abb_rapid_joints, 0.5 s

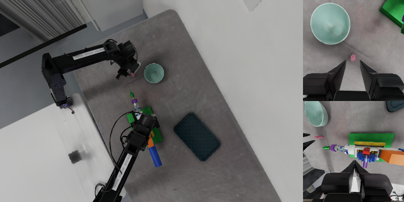R joints 36 120 123 -80 -13 44, 341 -14 172, 3 26 -97, -11 -96 -26, 0. L joints 2 117 96 -59 15 61, 432 277 78, 15 -23 -96, -87 -49 -2, 38. Camera 413 -17 936, 5 10 -99, 88 -47 0
T_ROB_R: MoveAbsJ [35.7,119.9,122.8,-79.8,-13.2,44.5], vmax, fine, tool0;
T_ROB_R: g_MoveTo 0.0;
T_ROB_L: MoveAbsJ [1.5,116.5,96.4,-59.2,15.3,60.6], vmax, fine, tool0;
T_ROB_L: g_MoveTo 37.9;

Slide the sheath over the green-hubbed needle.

T_ROB_R: MoveAbsJ [34.6,116.8,112.5,-73.8,-11.5,43.8], vmax, fine, tool0;
T_ROB_L: MoveAbsJ [1.1,118.5,93.0,-53.7,15.3,60.6], vmax, fine, tool0;
T_ROB_L: g_MoveTo 38.2;
